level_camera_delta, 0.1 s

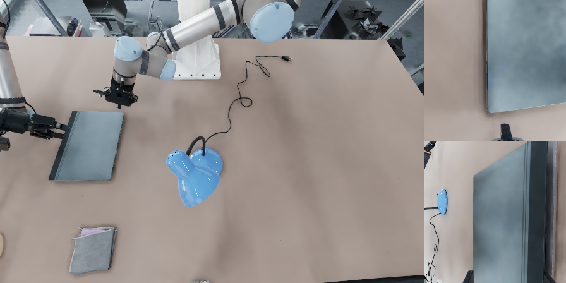R -538 645 321, 76 65 5, -64 76 -3, 87. L -379 665 474, -45 89 -8, -89 -45 -2, 0. Camera 704, 4 91 42, 100 -5 0

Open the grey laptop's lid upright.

R504499500500500500501 L500503501500500500499
